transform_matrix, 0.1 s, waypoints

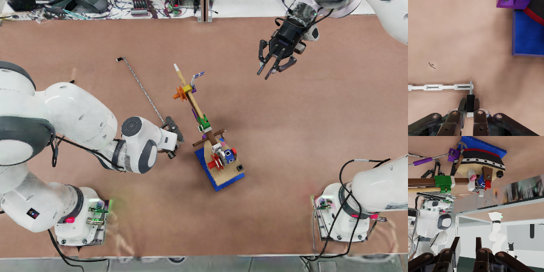R 371 -178 374, -73 56 -40, -60 -80 -2, 22. L 230 161 16, 10 -24 -97, -86 -51 4, 11. Camera -85 18 1042, 34 0 -94, -1 -100 -1
right matrix: 0.334 -0.598 -0.729 0.371 -0.221 -0.801 0.556 -0.178 -0.916 -0.025 -0.400 0.374; gripper: 0.022
left matrix: 0.505 -0.858 0.097 0.230 -0.824 -0.513 -0.241 0.161 0.257 0.042 -0.966 0.016; gripper: 0.011

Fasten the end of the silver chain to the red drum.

right matrix: 0.332 -0.593 -0.734 0.371 -0.224 -0.805 0.549 -0.178 -0.916 -0.018 -0.400 0.374; gripper: 0.021
left matrix: 0.507 -0.856 0.099 0.230 -0.823 -0.515 -0.241 0.163 0.257 0.041 -0.966 0.017; gripper: 0.000
